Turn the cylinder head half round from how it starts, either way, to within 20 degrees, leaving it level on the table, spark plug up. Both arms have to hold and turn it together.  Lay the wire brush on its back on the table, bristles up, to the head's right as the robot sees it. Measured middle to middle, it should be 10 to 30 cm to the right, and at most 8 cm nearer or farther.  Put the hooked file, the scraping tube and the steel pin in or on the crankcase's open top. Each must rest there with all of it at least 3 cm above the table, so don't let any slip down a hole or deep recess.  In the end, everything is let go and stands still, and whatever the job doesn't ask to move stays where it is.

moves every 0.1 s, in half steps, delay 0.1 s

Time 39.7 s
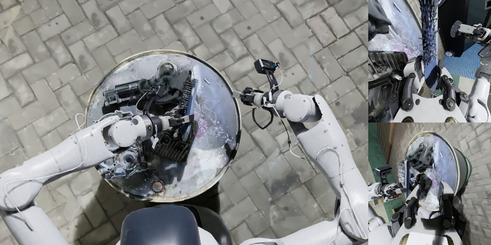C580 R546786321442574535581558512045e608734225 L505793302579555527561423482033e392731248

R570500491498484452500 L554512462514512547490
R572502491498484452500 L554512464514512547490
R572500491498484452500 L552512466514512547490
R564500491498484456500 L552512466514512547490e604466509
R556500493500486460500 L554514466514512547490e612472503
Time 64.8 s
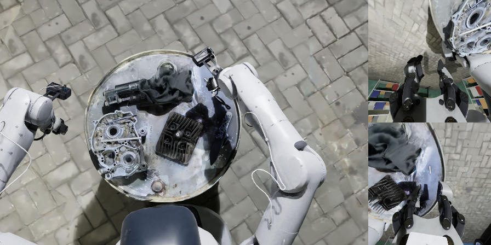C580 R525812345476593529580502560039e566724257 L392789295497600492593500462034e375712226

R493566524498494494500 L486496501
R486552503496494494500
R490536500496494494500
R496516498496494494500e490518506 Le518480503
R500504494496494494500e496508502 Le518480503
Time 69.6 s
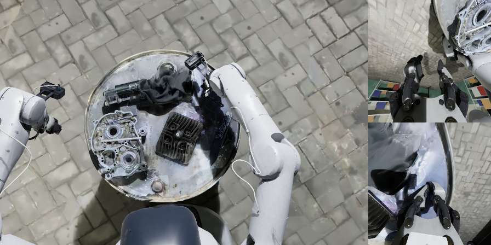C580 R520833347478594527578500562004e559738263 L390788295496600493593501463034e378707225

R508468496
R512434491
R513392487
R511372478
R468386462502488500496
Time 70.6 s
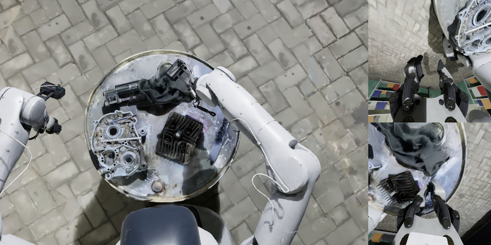C580 R499804328473594521563501578004e563721257 L390788295496600493593501463034e378707225

R377490434502470500496
R377490434500468500496e457510514
R377492432500468500496e453518516
R373494432500470502496
R377494432500470500496
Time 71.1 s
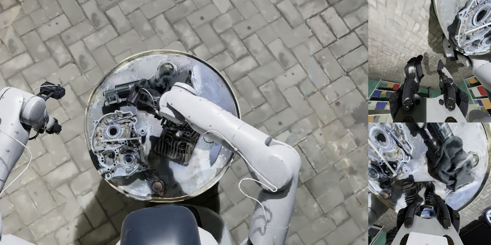C580 R469802312468594514540500591004e550722259 L390788295496600493593501463034e378707225

R377494432500470500496
R387508437500474500496e432528509
R397524441500476500496e436540509
R436550461498484502496
R473568481500492502496
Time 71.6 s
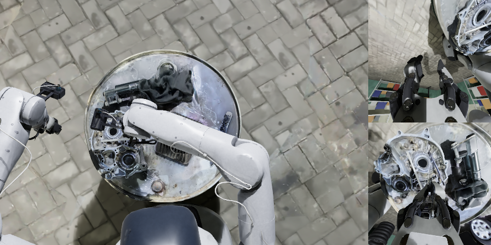C580 R444806298466594507520500598004e536727261 L390788295496600493593501463034e378707225

R496562498
R498548496
R496522498
R498508498
hold
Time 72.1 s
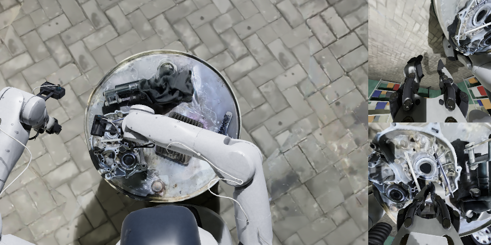C580 R444816298466594507519500598004e533732262 L390788295496600493593501463034e378707225

hold
R498500500500500500514
R498500500500500500512
R500498500500500500508
hold
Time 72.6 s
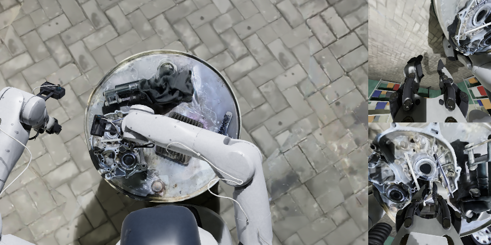C580 R444816298466594507519500598015e533731262 L390788295496600493593501463034e378707225

R500476500
R500452500
R510420500
R524402501
R546410502
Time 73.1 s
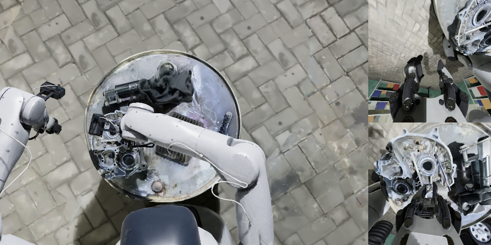C580 R446803297466594506519501598015e537727260 L390788295496600493593501463034e378707225

R560428501e574476495
R562448499e572488497
R552456496
R542466498
R532472499
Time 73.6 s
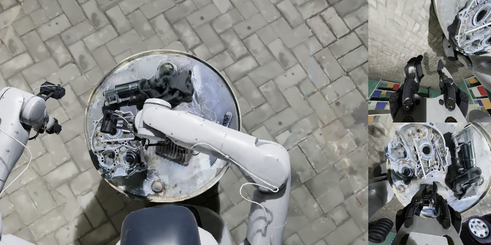C580 R460790296466594507519500598015e550721259 L390788295496600493593501463034e378707225

R516484501
R506492500
hold
hold
hold
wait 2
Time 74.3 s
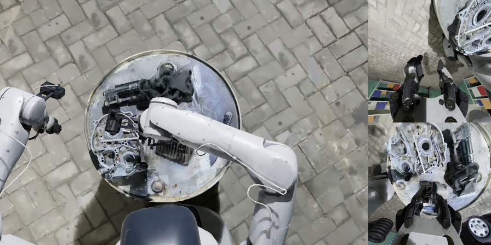C580 R462789296466594507520500598015e553720258 L390788295496600493593501463034e378707225

hold
hold
hold
hold
hold
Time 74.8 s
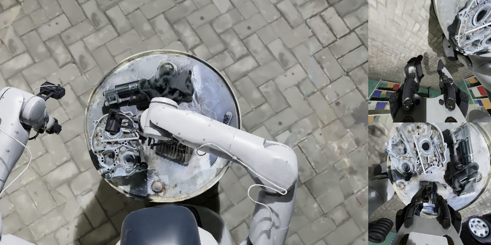C580 R462788296466594507520500598015e553719258 L390788295496600493593501463034e378707225

hold
hold
hold
hold
hold
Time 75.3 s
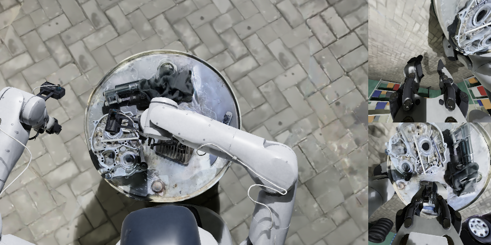C580 R462788296466594507520500598015e553719258 L390788295496600493593501463034e378707225

hold
hold
hold
hold
hold
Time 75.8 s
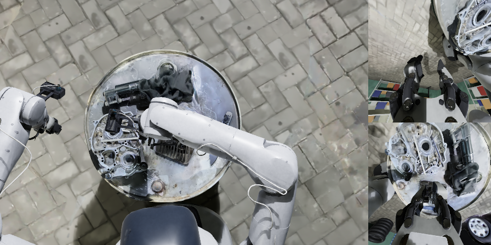C580 R462788296466594507520500598015e553719258 L390788295496600493593501463034e378707225

done
